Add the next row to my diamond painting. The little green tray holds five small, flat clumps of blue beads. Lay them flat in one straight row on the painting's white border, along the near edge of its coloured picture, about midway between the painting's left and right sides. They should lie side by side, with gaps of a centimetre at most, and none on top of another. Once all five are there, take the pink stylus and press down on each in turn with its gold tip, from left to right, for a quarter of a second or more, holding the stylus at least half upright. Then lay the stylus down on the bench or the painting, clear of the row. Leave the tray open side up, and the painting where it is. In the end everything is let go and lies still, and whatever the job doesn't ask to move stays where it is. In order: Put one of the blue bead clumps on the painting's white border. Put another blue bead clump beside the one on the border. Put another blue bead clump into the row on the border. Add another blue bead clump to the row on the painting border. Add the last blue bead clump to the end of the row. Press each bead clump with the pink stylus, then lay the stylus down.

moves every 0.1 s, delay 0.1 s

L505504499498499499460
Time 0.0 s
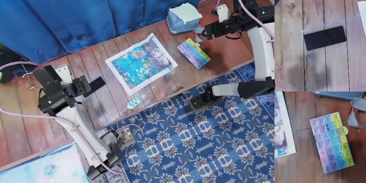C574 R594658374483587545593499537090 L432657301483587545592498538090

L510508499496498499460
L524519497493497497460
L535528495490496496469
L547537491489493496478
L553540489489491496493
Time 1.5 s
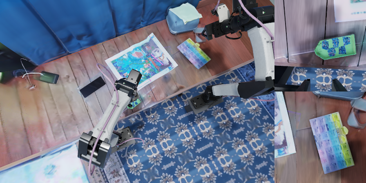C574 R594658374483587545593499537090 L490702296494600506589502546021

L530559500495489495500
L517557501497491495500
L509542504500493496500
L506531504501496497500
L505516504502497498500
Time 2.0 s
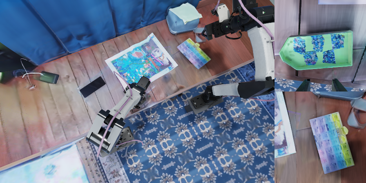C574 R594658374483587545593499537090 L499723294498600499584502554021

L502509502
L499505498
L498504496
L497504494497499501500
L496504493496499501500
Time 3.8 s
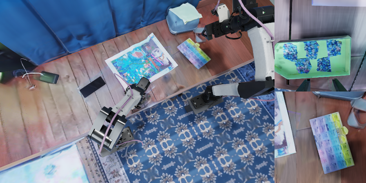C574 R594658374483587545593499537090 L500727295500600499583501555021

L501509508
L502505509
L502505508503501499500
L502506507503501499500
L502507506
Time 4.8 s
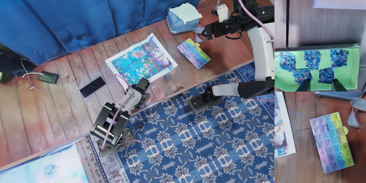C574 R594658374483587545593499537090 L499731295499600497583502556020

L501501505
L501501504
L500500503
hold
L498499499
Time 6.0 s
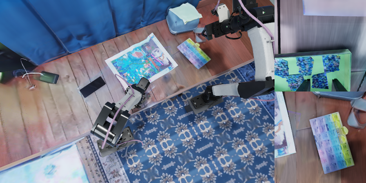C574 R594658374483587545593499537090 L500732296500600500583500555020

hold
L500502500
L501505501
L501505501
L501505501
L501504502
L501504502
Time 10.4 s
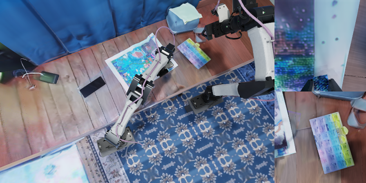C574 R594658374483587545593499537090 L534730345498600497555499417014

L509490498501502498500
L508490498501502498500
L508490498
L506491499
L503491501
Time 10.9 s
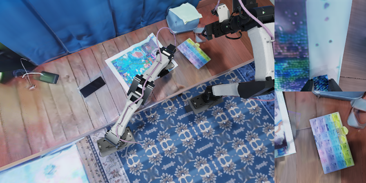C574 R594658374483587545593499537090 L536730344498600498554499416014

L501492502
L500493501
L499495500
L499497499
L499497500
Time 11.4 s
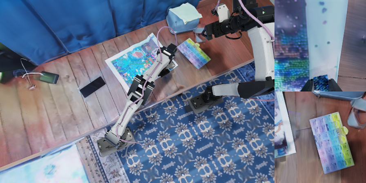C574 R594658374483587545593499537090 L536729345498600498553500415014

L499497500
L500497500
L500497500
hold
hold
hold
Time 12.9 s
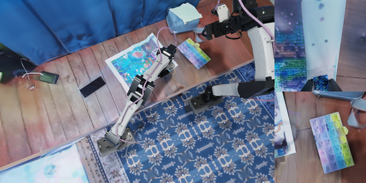C574 R594658374483587545593499537090 L536730344498600497553499415014

L502507503
L501506503
L501505503
L501505502
L501504502
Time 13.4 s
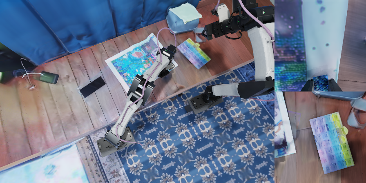C574 R594658374483587545593499537090 L536731344499600498553499415014

L500503501
L500502501
L500502501
L500502500
L500502499
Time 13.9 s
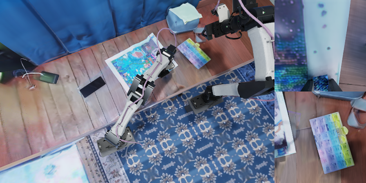C574 R594658374483587545593499537090 L536731345499600499553500415014

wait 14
L499504500
L499507500
L499507500
L499507500
L499506499
L499506499
L499505499
L500503500
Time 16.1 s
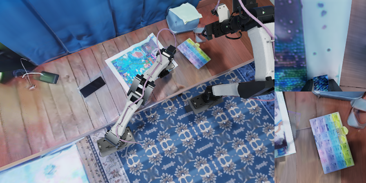C574 R594658374483587545593499537090 L536732345499600499553500415014

L500503500
L499503499
L499503499
L499503499
L499503499
L499503499
L499503499
L499503499
L499501499
L500500499
L500500499499500500514
L500499500499500500514
L500500501500500500510
L498500503
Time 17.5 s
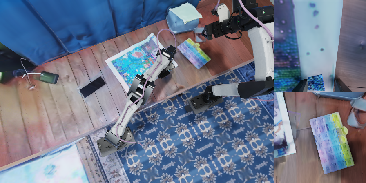C574 R594658374483587545593499537090 L537732344501600497553497415026

L498500504
L498500504
L497500504
L498500503
L498497504
L498493504
L498484504
L498476504
L492466497502495501500
L486459489502491501500
L475462475502480501495
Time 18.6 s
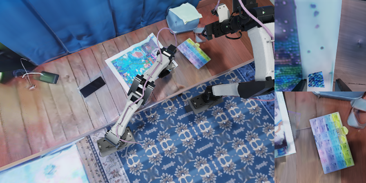C574 R594658374483587545593499537090 L537731343500600495554496416027

L469459469505472499495
L468462469508462498500
L472466477511456497500
L474473480512451497500
L473478478511447498500
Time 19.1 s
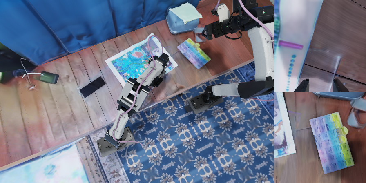C574 R594658374483587545593499537090 L523726325496599489577497436023

L472479476511445498500
L473478475511443498500
L473478475511443498500
L472480475510443499500
L471482474509446499500
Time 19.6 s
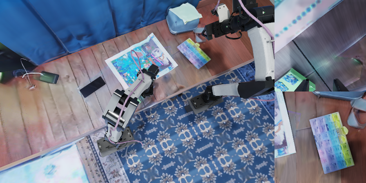C574 R594658374483587545593499537090 L509724307497600492600503499023

L470484473508448499500
L472488475508454499500
L475492477507458499500
L484501487507470499500
L491508496506479499500
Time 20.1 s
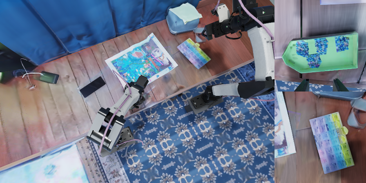C574 R594658374483587545593499537090 L497724292499600494585504553023

L497508506506488499500
L500504511506493499500
L502499512506495499500
L501497509505497499500
L500495507504497500500
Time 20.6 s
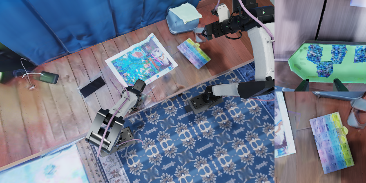C574 R594658374483587545593499537090 L495729291500600496578503563023

L499494506503498500500
L499493505503498500500
L499493505503498500500
L499493505503498500500
L499493505
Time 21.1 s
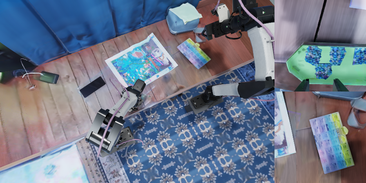C574 R594658374483587545593499537090 L495729291500600497577502564023

L500494504
L500495503
L500497502
L500498501
hold
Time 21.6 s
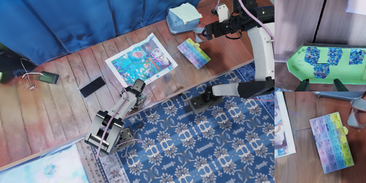C574 R594658374483587545593499537090 L495728292500600499576500565023

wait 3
L500503500
L500506500
L500509500
L501512500
L500515499
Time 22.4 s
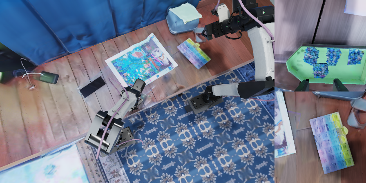C574 R594658374483587545593499537090 L495727293500600500576500565023

L499517497
L498515496
L499512496
L499510497
L499510496
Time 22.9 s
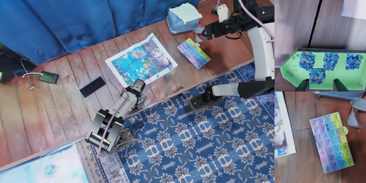C574 R594658374483587545593499537090 L496729294501600501576499565023

L498510495
L498510495
L498508495
L499505498
hold
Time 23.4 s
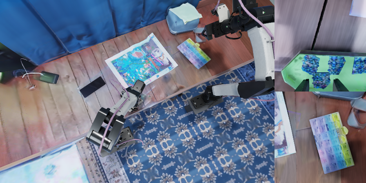C574 R594658374483587545593499537090 L495731293500600500576500565023

hold
hold
hold
L500502499
L500504499
L500504499
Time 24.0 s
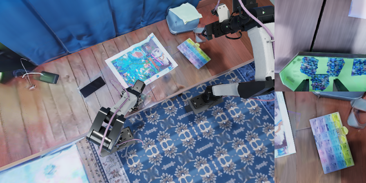C574 R594658374483587545593499537090 L495732293500600500576500565023

L500502500
L500502500
hold
L500501500500501500488
L500501500500501500488
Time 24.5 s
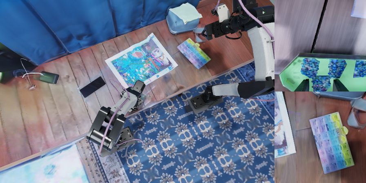C574 R594658374483587545593499537090 L495732293500600500576500565020

L500501499500501500493
hold
L500501498
hold
L499498499499500500507
L499494499
L500486499
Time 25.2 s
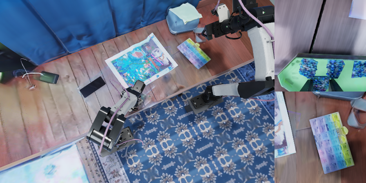C574 R594658374483587545593499537090 L495732293500600500576500565015

L500477498
L502465502500505500500
L507454509501510499500
L517460522501520499500
L524471530500528500500
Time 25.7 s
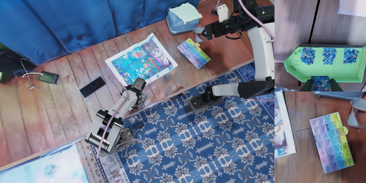C574 R594658374483587545593499537090 L496726294500600499578501563015

L529484535499537501500
L531493536498543502500
L532494538499548501500
L533492541500552500500
L533492541500555500500
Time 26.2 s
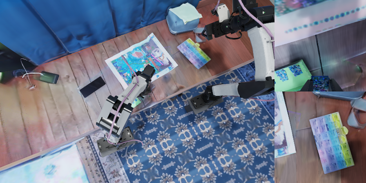C574 R594658374483587545593499537090 L508721311500600499598500521015

L534492541500556500500
L534493539499557501500
L533493538499556501500
L533493537499554501500
L532493536498551501500
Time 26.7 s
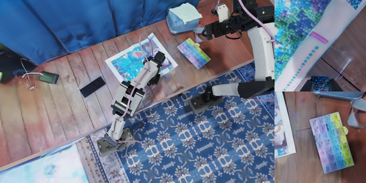C574 R594658374483587545593499537090 L521722330501600500591499458015

L527500529498546502500
L523508522498542502500
L512516507497531502500
L507519500497521501500
L504514497498512500500
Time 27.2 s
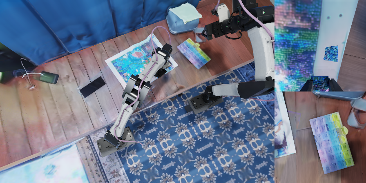C574 R594658374483587545593499537090 L530726342500600500561500420015

L505510499499507499500
L506506500500505499500
L506504500500503499500
L505502500
L505501500
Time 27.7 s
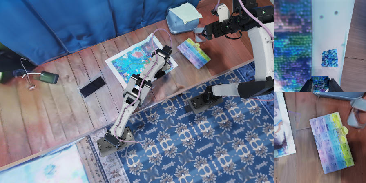C574 R594658374483587545593499537090 L530730342499600498555499416015

L505501499
L505501499
L505500499
L504500500
L503499501
L502498501
L501497502
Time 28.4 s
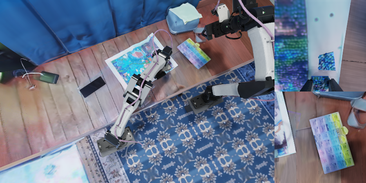C574 R594658374483587545593499537090 L531731342499600498554499416015

L501496502
L502496502
L501497502
L501498501
hold
hold
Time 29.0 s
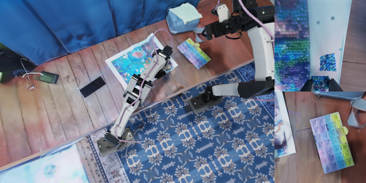C574 R594658374483587545593499537090 L531730342499600499554499416015

L498501498
L497503496
L495505494
L495504494500499500500
L497501497
L498501498
L498501498
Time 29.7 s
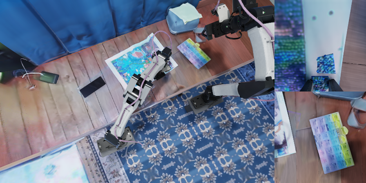C574 R594658374483587545593499537090 L530732341499600498554499416015

L498501498
L497501498
L497501497
L497501497
L497501497
L498501498
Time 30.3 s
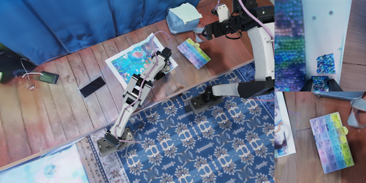C574 R594658374483587545593499537090 L530732341499600499554499416015

L498501498
L498500498
L498500498
L498501498
L498500498
